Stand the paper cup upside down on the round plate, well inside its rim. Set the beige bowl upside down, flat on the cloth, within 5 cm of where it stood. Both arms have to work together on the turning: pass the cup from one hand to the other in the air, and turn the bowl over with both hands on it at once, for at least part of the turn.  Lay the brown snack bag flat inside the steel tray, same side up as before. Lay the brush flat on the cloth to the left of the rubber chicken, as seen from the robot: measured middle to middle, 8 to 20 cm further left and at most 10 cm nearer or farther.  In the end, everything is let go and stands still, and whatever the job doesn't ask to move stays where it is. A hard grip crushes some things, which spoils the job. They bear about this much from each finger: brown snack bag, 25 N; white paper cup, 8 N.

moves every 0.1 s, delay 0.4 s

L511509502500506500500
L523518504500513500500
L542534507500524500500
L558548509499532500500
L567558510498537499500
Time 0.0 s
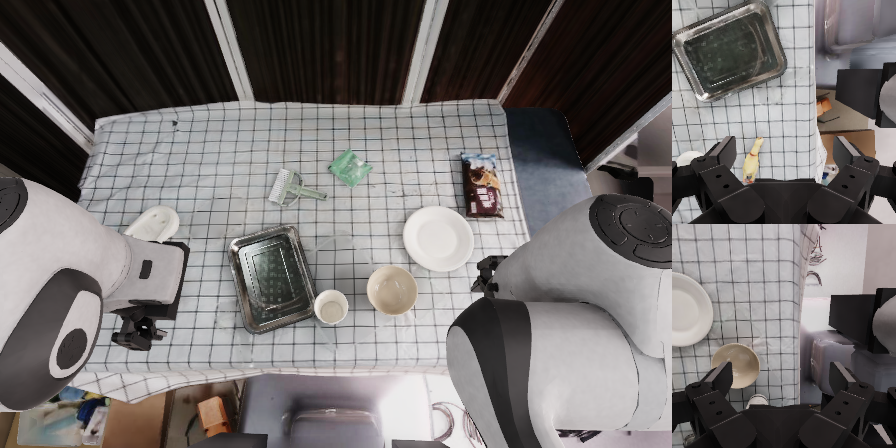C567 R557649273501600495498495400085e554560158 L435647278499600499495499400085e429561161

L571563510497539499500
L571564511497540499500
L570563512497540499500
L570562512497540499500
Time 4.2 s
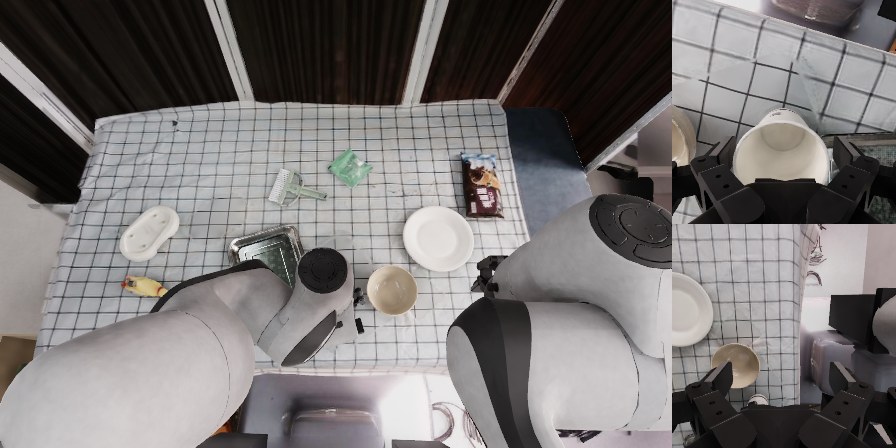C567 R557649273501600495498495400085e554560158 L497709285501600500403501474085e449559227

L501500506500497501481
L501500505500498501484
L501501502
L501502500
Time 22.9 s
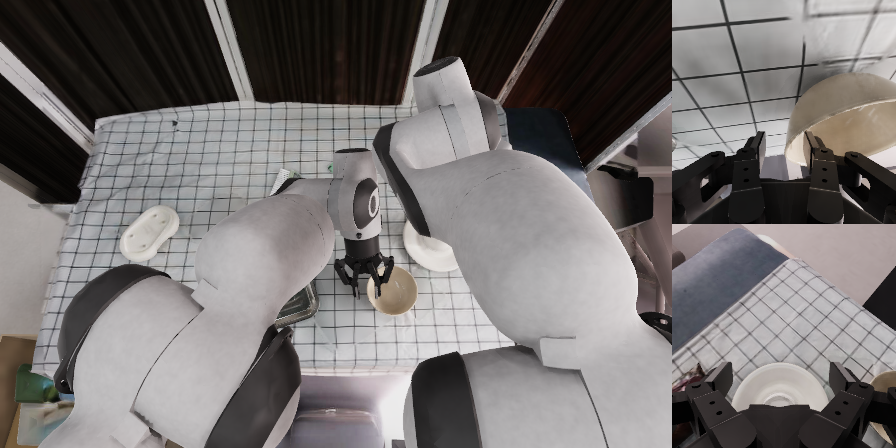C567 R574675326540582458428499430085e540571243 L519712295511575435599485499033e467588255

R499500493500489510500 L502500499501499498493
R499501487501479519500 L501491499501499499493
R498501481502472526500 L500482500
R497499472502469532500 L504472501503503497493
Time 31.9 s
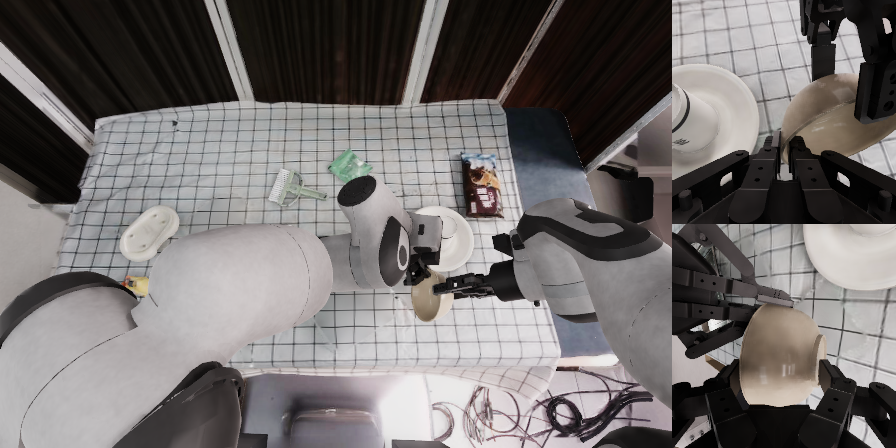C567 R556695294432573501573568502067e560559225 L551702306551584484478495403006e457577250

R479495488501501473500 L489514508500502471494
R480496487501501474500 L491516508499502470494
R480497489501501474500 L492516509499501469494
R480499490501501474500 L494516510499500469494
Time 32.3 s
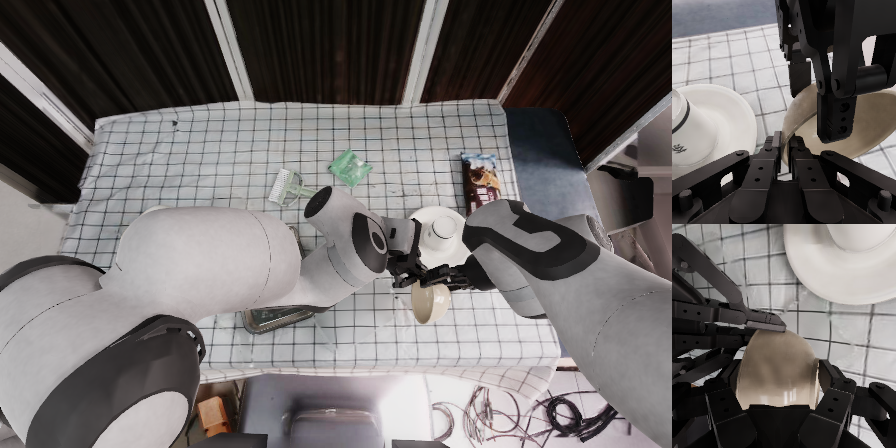C567 R552698298454589501589546499067e557557221 L550702305569569481474499403006e448580257

R479501492502501474500 L495515513499499468494
R481501493503501478500 L497513514500498471494
R484502494503501482500 L498511515500497475494
R490501495503500489500 L501508514500497482494
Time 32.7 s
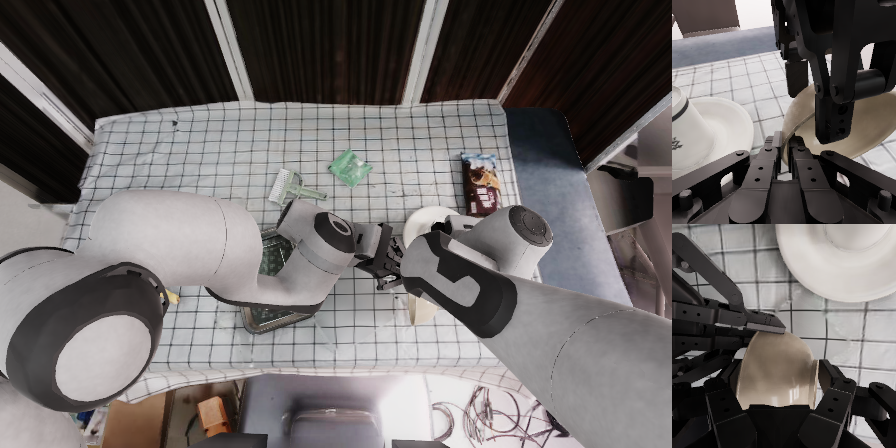C567 R547700298481598498598519497067e554556217 L546705304584549477471504404006e436589266

R494501495502500493500 L504507513501497489494
R497500496502499496500 L505506512502497493494
R497500496502499497500 L505505511503497496494
R497500496 L505505511503497496494
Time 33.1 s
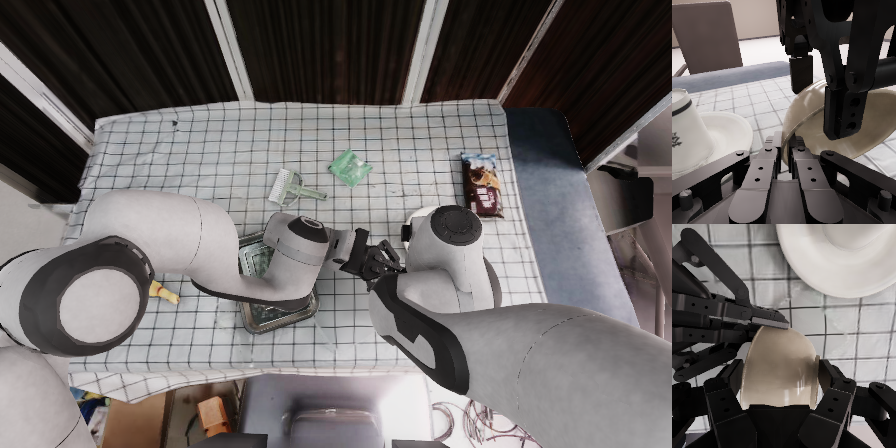C567 R542701298504600498600496496067e551556217 L543707305593527474471508405006e426600272

R497500496 L504506511503497496494
R496500496 L504506510502497497494
R495500495 L503506509501497497494
R495500495 L502506508501497498494
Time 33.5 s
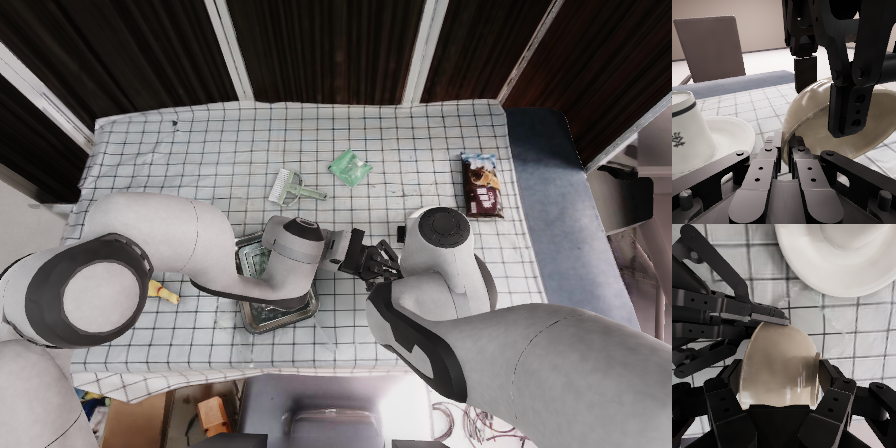C567 R542701297507600499600493496067e551556217 L543707305594523474471509405006e424604274

R495500494 L502506508501497498494
R495500494 L502506507501497499494
R495500494 L502506507501497499494
R495500494 L502506507501497499524
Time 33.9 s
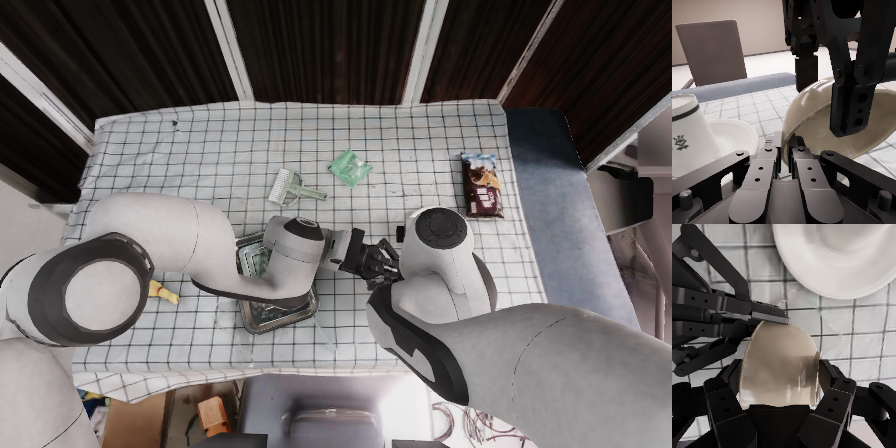C567 R543701298508600499600492496067e551556217 L544707306594521474472511405006e424605274

R495500494 L502505507501497499524
R495500494 L502505507501497499524
R496500495 L501506506501498499512
R499500496 L489504505
R501500496 L478499505
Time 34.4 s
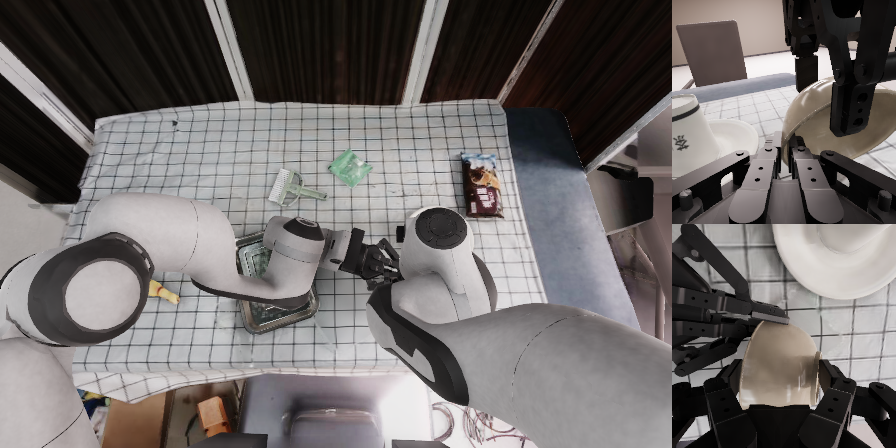C567 R543701298508600499600492496067e551556217 L544707306594521475472511405012e424605274

R502500496 L458490506500499501500
R502500495 L440482506501500503500
R502499496 L421473498503501512500
R503497499 L409466486505503521500
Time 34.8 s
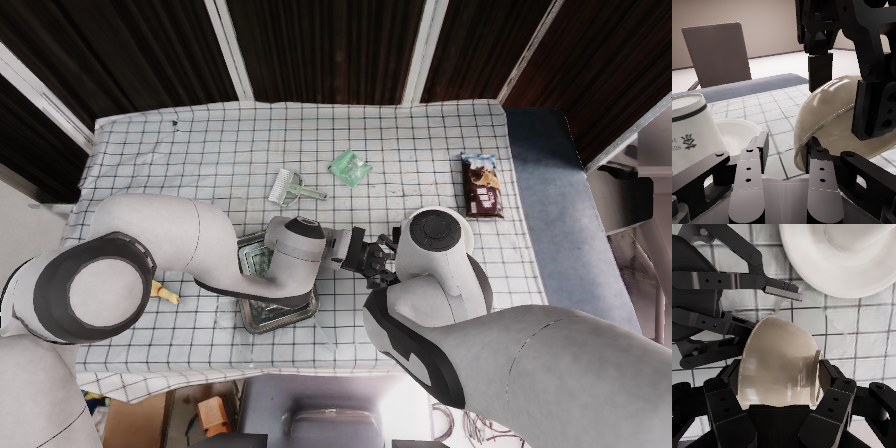C567 R541701297509600500600491496067e551556217 L545708308595520476474512404030e424607275

R502495503 L404459474505505528500
R501494504 L403456464504505533500
R500494504 L402457461503504535500
R499495503 L402459460503503536500
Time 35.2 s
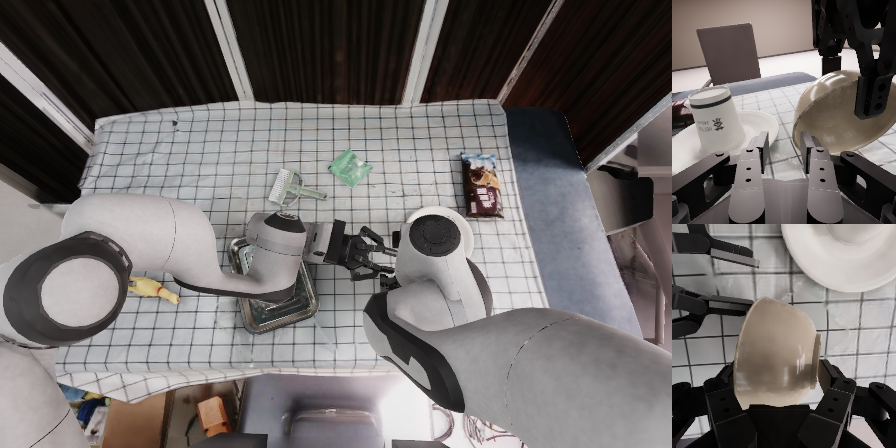C567 R541703296509600499600491496067e551556217 L532706314596521482478514403030e417602271

R499496502 L401460460503502535500
R500497501 L402461461502501534500
R494500501499500493500 L402462462502500534500
R489503500498500485500 L403462463502499533500
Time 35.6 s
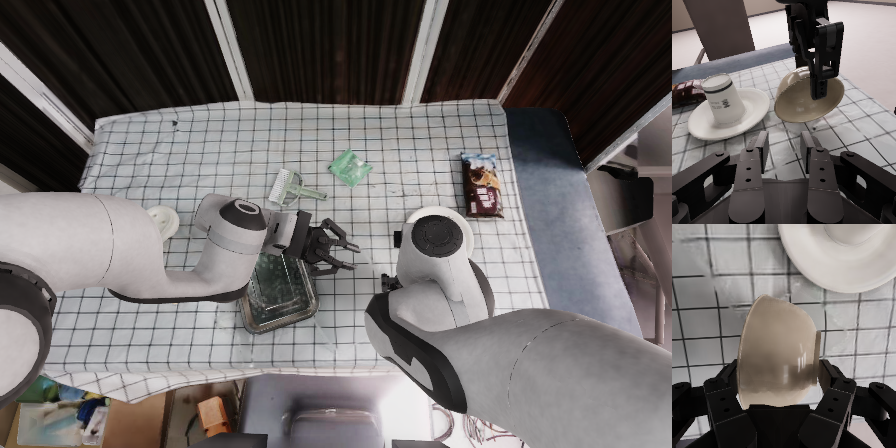C567 R541702296509600500600491496067e551556217 L509695312588544483474516405030e416578255

R482506500498501479500 L404462464502499533500
R476509502498501475500 L405461465502498532500
R474514505498500474500 L406461465503497532500
R475520507497500472500 L406461465503496532500
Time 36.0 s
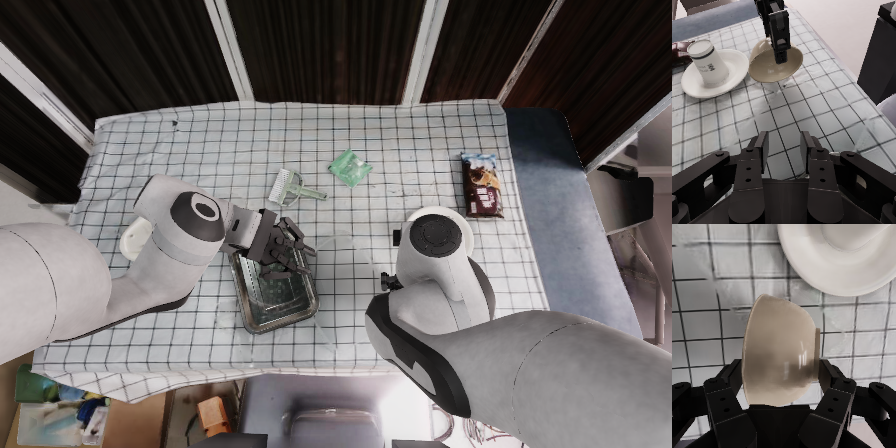C567 R542701296512599501599488496067e551555216 L483685307571568485467513406030e425560232

R478525509497500472500 L407461465503496532500
R479529510497501471500 L408460465503496532500
R488527510497501478519 L409460465504495531500
R495525509497500485519 L410460465504495531500
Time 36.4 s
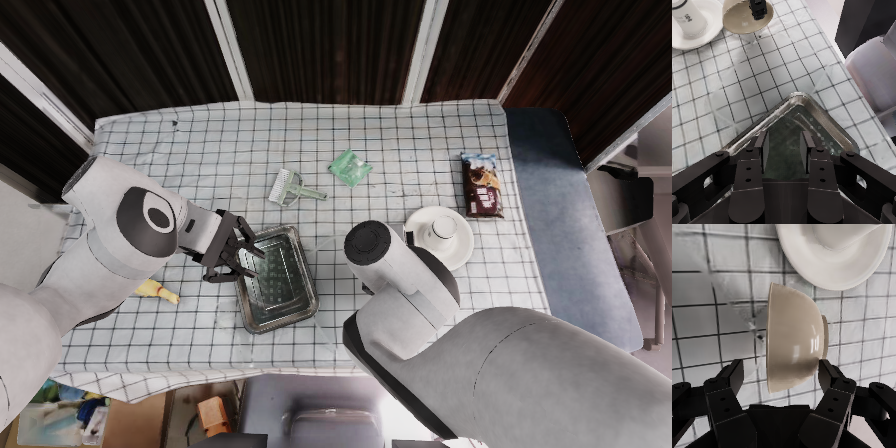C567 R536699295535594501594465496067e546556217 L458675303550586489463510408030e436554212

R498527507497500491517 L422465466503494527500
R500525505497500494500 L433469468502494524500
R496525503498500494500 L456479472501494517500
R492528502498500494500 L473488476500495511500
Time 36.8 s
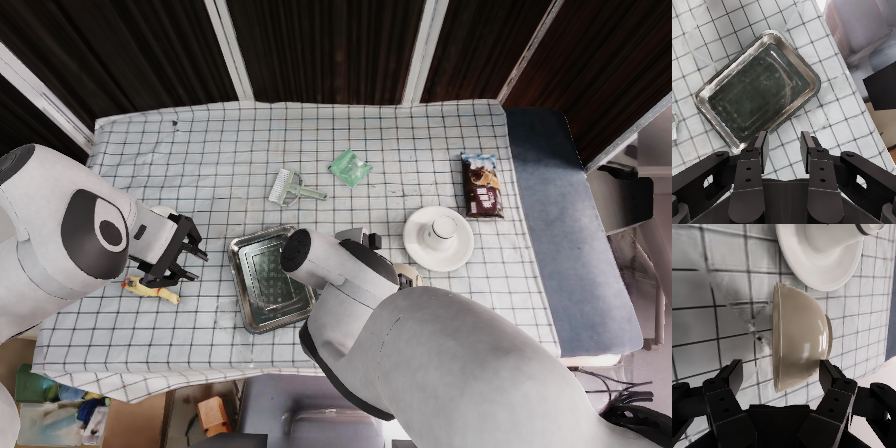C567 R532701295557582500582443496074e536561224 L432665299524597496460506408030e445553197

R490531501498500493500 L485494479499495507500
R489534501497500494500 L488496481499495506500
R490535501497500494500 L489496483499495506500
R492535500497500495500 L489495483499495506500
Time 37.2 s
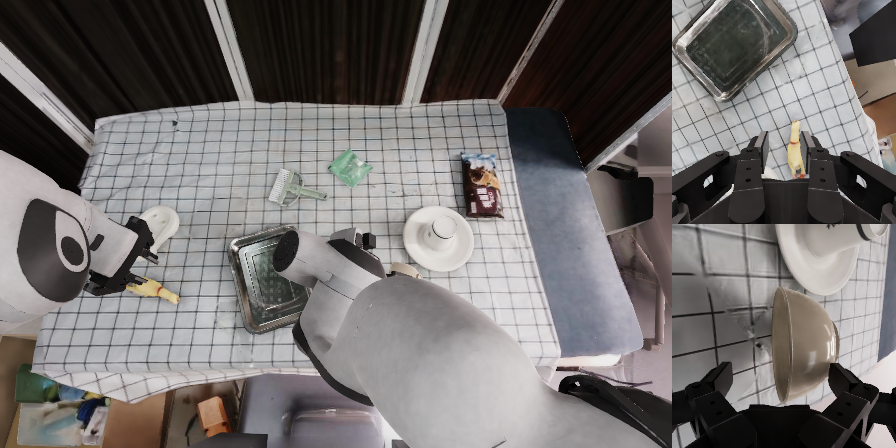C567 R532704297562579499579438496085e532564228 L416658296506600500460503408030e451555189

R488529500497500496500 L491495485499496505500
R482523500497500497500 L494494489500497503500
R477504500497500498500 L497494493
R473488500497501498500 L500496497
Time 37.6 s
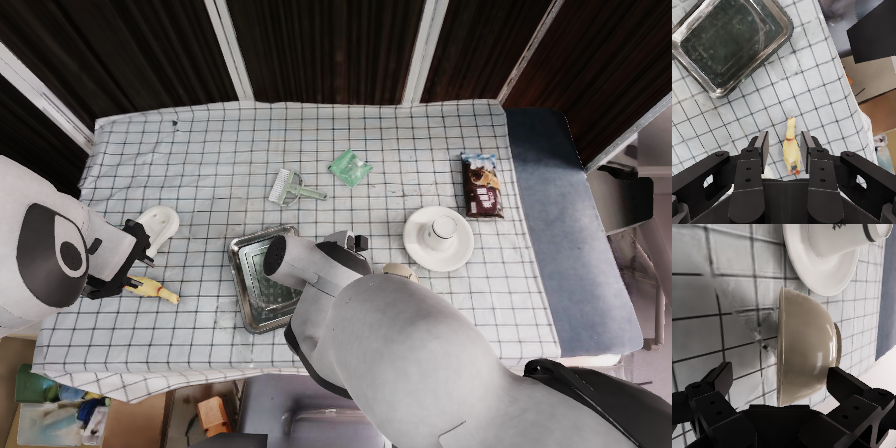C567 R530707297565576500576435496085e528566230 L414658294504600500461501408030e452556188

R474468499497501499500 L501498499
R475454496497502500500
R479453492496502501500 L501502502
R482457489495502503500 L501502503
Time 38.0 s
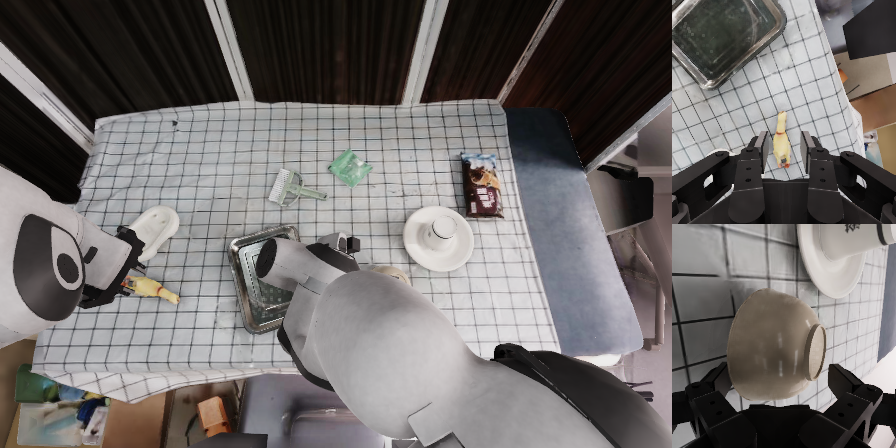C567 R528709298567574500574433497085e525569233 L412657291501600500464500407030e454557185

R487475488494502503500 L501502503
R491492487494501503500 L501502503
R493504488493501502500 L501502503
R493511487493501502500 L501502503
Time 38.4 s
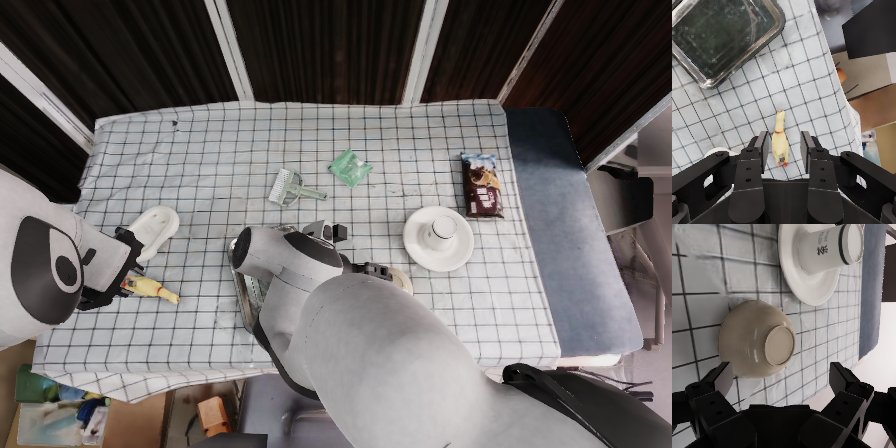C567 R522695301570572502572430495085e527566228 L412656290500600500464500407030e455557184

R494512487493501502500 L501502503
R493512487493501502500 L501502503
R495511489494501501500 L501501503
R496510493496501501500 L501500503
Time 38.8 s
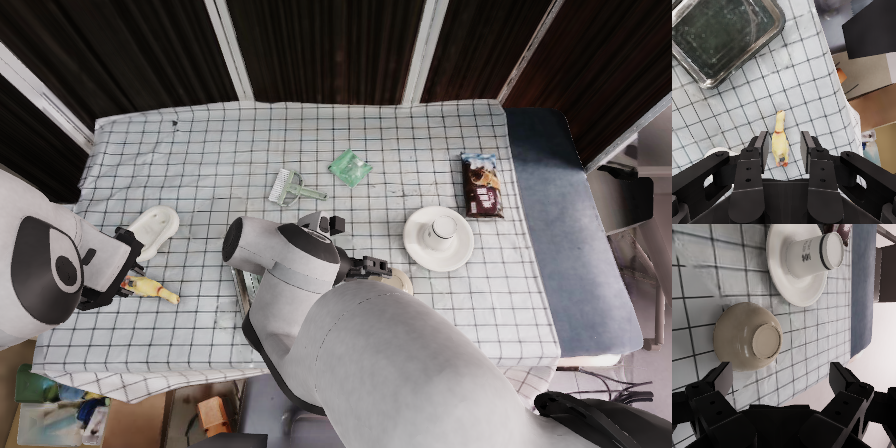C567 R521688301569572503572431494085e530563225 L412656290500600500464500407030e455557184

R498508498 L500498503
R500505501 L500498502
R500502503 L500499501
R499500504
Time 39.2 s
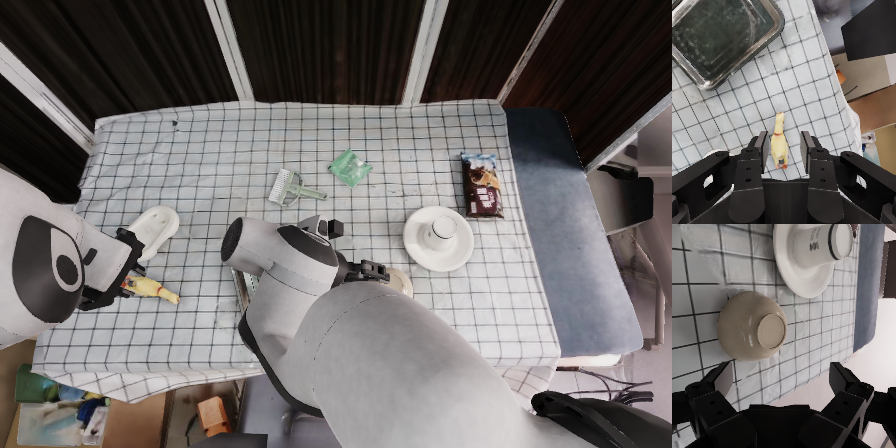C567 R519689298568573499573432497085e530563225 L412657290501600499464499407030e455557185

R498499505
R497499504
R498499503
hold
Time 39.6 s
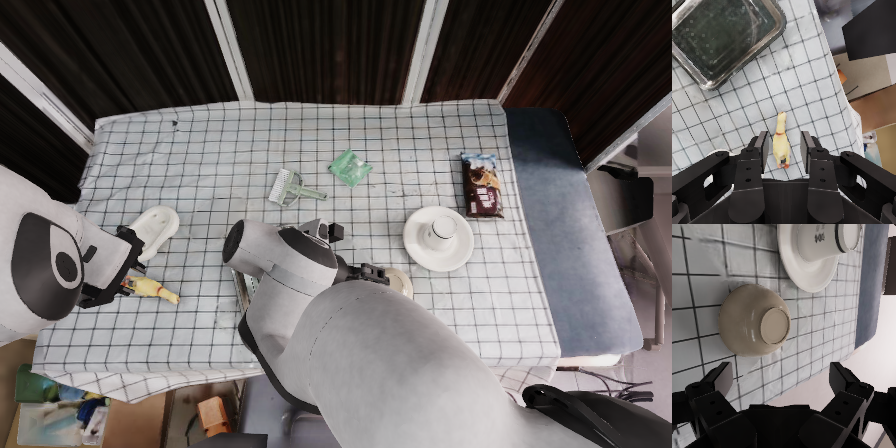C567 R520691296568573497573432498085e529564226 L412656291501600499464500407030e454557185

hold
hold
hold
R511501509500500503500 L508506511500500499540
